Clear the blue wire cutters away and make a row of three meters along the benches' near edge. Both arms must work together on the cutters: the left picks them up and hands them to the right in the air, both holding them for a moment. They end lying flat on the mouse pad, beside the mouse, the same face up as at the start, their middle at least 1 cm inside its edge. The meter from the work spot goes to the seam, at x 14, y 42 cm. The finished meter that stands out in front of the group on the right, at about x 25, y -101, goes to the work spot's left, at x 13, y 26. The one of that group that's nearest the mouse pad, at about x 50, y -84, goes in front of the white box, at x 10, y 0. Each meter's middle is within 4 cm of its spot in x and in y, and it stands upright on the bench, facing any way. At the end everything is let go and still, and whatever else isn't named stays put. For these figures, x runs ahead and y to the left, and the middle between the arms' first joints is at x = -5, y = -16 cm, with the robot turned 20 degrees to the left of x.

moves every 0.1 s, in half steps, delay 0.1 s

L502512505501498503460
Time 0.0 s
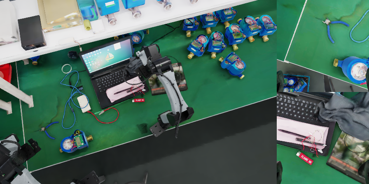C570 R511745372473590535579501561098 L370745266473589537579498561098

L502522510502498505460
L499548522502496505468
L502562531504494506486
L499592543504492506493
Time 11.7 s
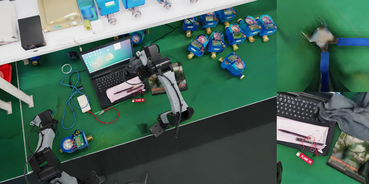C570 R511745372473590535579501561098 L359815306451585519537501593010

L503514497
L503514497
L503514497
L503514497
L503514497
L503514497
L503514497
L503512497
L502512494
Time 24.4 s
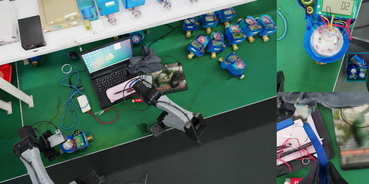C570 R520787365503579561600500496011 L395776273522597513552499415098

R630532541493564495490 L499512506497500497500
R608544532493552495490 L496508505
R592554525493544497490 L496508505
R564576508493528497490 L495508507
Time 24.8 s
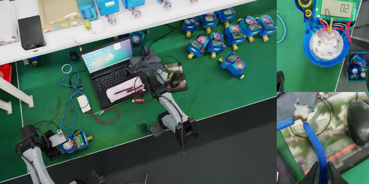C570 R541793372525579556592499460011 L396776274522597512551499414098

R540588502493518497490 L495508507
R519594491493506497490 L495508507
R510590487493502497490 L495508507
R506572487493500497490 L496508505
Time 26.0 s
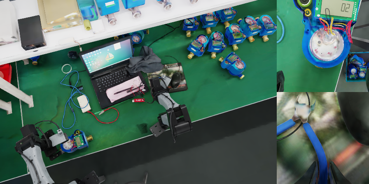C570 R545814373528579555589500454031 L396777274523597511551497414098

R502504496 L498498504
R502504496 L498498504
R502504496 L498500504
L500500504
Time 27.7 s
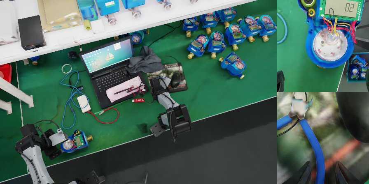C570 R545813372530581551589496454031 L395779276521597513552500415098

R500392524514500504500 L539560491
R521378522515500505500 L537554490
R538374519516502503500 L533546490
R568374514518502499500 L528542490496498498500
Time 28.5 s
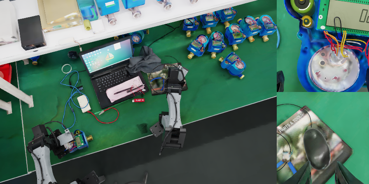C570 R570778374539574555582500442031 L400790277519597514554502416098

R618434519511484490469 L537570496490502489500
R623450523511482490490 L533558499494502489500
R627460525513482490500 L530552502494502489500
R627470525515482491500 L530552502494502489460
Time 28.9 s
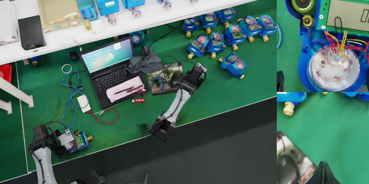C570 R596771374545570555579498438000 L400790277517597516554504416098

R629476524516482489500 L530552502492502488460
R629480524516484489500 L524554510496504489460
R632478523516486489500 L516552518501504494460
R633478525517488490500 L515550520502506494460
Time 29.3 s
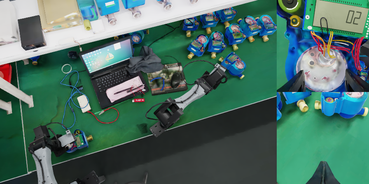C570 R621772375547566558579499438000 L401790276519597514555501417030

R633476525517490490500 L520550504495506491470
R619484532515492491500 L517552501492506492486
R500500500500500500500 L500500500500500500500
R500500500500500500500 L500500500500500500500
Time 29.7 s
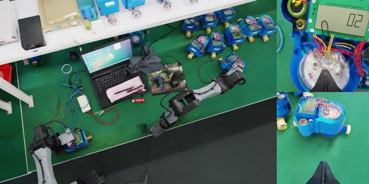C570 R640773376549563560578500437000 L401790278519596518555505417000

R497490497
R512482507505500493500
R508484508504498495500
R508482508504498495500
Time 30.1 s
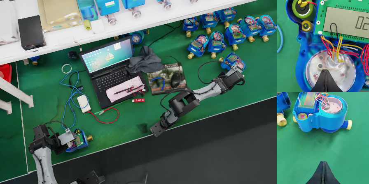C570 R638774375548565559578500437000 L401790278519597518555504417000

R507482509504498495500
R508482508504500495500
R506484507504500495500
R506484507504500495500
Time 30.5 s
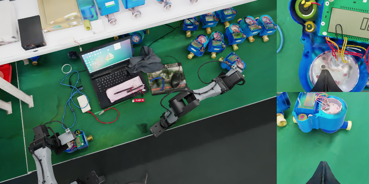C570 R639774375548565559578500437000 L401790278519597518555504417000

R506484507504498495500
R505484509504498495500 L500498500
R506484507504498495500 L500492500
R506484507504500495500 L500490500
R506484507504500495500 L499490502
R506484507504500495500 L500494500
R506484507504498495500
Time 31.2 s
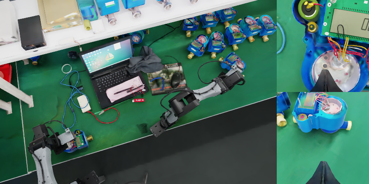C570 R639774375548565559578499437000 L401789279519596518555505417000

R506484507504498495500
R506486507
R506486507
R506486507
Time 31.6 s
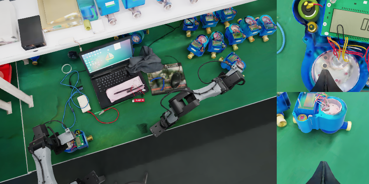C570 R639774376548564559578499437000 L401789278519596518555505417000

R504486506
R504488506
R502490505
R502492505
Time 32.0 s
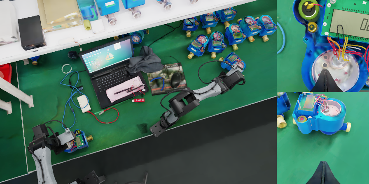C570 R639773376549563560578499437000 L401789278519597518555505417000

R502492505
R502492505
R502492505
R502492505
R500494504
R500494504
R500494504
R500496504
R498496504
R498496504
R498496504
R498496504
R498496504
R498496504
R499498502
hold
hold
hold
hold
R500500500
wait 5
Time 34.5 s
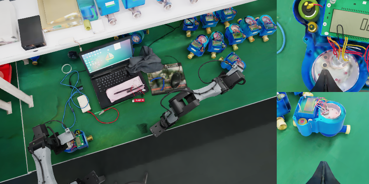C570 R640772376549563561578499438000 L401789278519597518555505417000

hold
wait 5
R516494509501502498500 L495484502
R531488520504500495500 L489470504499502497500
R547494533506498496500 L485462500497504497540
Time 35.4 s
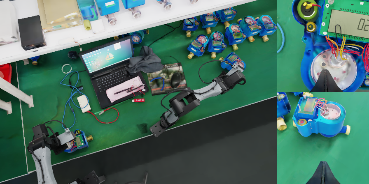C570 R642772377550561561578498438000 L401786278520597517555503417000

R551506542507496499500 L483466495495506496540
R549514543507494503500 L482486477497504497540
R543516541507494503500 L483506464499504497540
R530508531506496502500 L485514465501504498540
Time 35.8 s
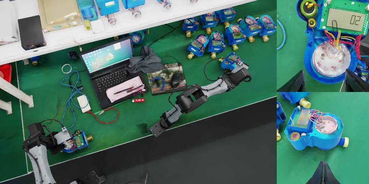C570 R651774384549559564580499440000 L398782277521597513555500416068

R518500519 L489516469501504498530
R503504508501500503500 L495510482503504499515
R494512499498500504500 L500508491501504498505
R492514499 L501506492
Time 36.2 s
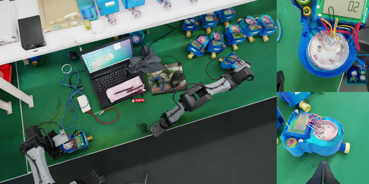C570 R653775385548559565580500441000 L397784274522597512554499416098

R492514499 L501506494
R493514497 L501506494
R492514499 L501506494
R492514499 L501506494
R492514499 L501506494
R492514499 L501506494
R492514499 L501506494
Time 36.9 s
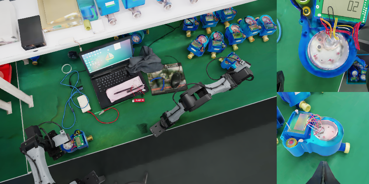C570 R653775385548559565580500441000 L397784274522597512553499415098

R493514497 L502504494
R494512498 L502502496
R494508499
R496508500
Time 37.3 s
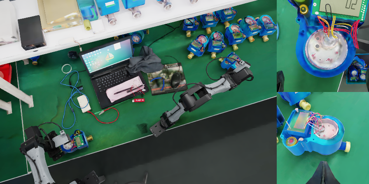C570 R653776385548559565580500441000 L397785273522597512552498415098

R496508500
R496508500
R496506500
R496508500
R496506498
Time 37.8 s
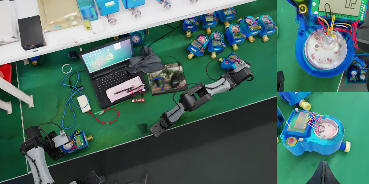C570 R653776385548559565580500441000 L397785273523597511553498415098

R496508500
R496506500
R496506500
R496506498 L504514500499502502500
R496506500 L509530500499506502500
R496506500 L513546501497508501500
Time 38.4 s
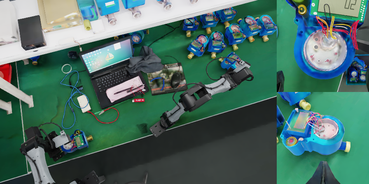C570 R653776385548559565580500441000 L397787273523597512553498415098

R496506498 L513554501496510498500
R496506500 L519548506496510498500
R496506500 L525544509494506498500
R496506500 L531536514494504498500
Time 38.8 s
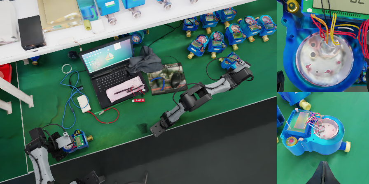C570 R653776385548559565580500441000 L399794274523597512549499413098

R496506498 L535534515494502498500
R496506498 L531528514494498498500
R496506500 L526526511493498497500
R496506500 L513512510494496498500
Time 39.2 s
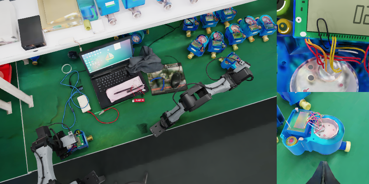C570 R653776385548559565580500441000 L403797276523597512548499412098

R496506498 L504502511498496499500
R498504499 L503500508
L503502508
L503502508498500499460
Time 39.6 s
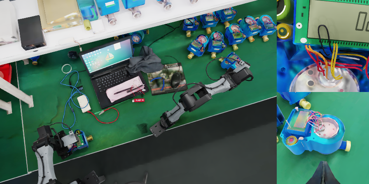C570 R653776385547560565580500441000 L403797276523597512549499413098

L503500508498500499460
L503500508498500499460
L503502508498500499460
L502502510498500499460
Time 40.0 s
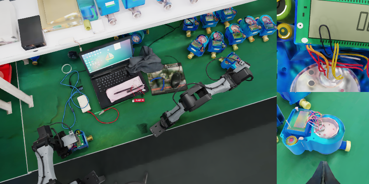C570 R653776385547560565580500441000 L403797276523597512549499413091

L503502508
L503500508
L503500508
L502500510
L502500510
L502500510
L502500510
L502502510
L502502510
L502500510
L503500508
L502500510
L502500510
R509518493502498501500 L504494515503500499490
R519536486504496500500 L506486522507500499490
R539558480508490497500 L508458527510498498490
R553570473511486496500 L510432533512496497490
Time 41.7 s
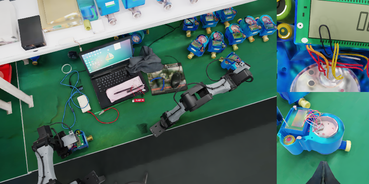C570 R656780384547558566581502441000 L403797276523597512549499413091

R573568473514478489500 L495394533519486497490
R584560478517474481500 L477362538528478497490
R576558490517474481500 L452376536529466499490
R564546504515474480500 L431400529527456499490
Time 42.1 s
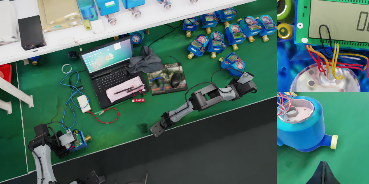C570 R669797378545552573584504446000 L400787275523597511556496417091

R541544531511480485500 L405426518524446500490
R529546548507484488500 L386440511523440501490
R525540548504490491500 L366448507523432503490
R522532549504494491500 L355452502521426502490
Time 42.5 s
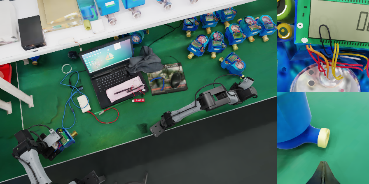C570 R674810381541548577587504451000 L383783272516597520580499440091

R523512553503494493500 L345450500520424504490
R523498552502496494500 L341446499521422507490
R531484544503488493500 L342444497520422509490
R536480538506482492500 L344442493519420511490
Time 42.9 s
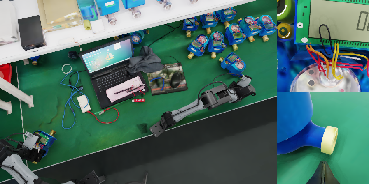C570 R676814387538548579589504454000 L359783266507597525597499478091

R541480531509474489500 L352440494519426511490
R542480529513468486500 L360440496519430512490
R536480533515466485500 L380446500519440512490
R531480535516466483500 L394452502518446514490
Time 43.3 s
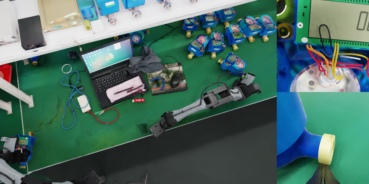C570 R682814393528544585594506466000 L338783262497597525599499514091

R523478547518476484500 L429482504517460512490
R516476557518484484500 L455510504514468508490
R517478556515494487500 L477518514514480508490
R515480561510502491500 L495524517512488503490
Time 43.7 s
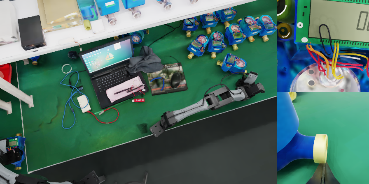C570 R687814397525536590596503473000 L331790260491596525595501532091

R506484566506496496500 L494516524510494502490
R498488569505488498500 L487506529510498507490
R493470547503488497500 L483490523509498508490
R485454524504492495500 L485478515507498509490
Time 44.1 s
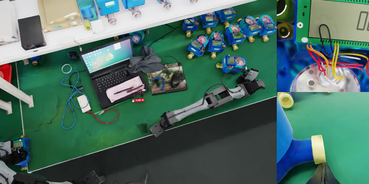C570 R688814403524535591596504473000 L332797260494597524594497534091

R481436489503500493500 L489486510504498506490
R475422463501508494500 L493498506499498502490
R476390446498520499500 L494502504
R483358438496530500500 L496504505
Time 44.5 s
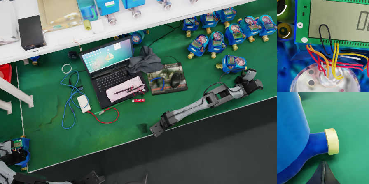C570 R681813400523539589596508472000 L332797260494597524594497534091

R495324441494540499500 L496504505499498502514
R499312447492546499500 L496504505499498502508
R495340467490548498500 L496504505499498502507
R486376481489548500500 L498504504
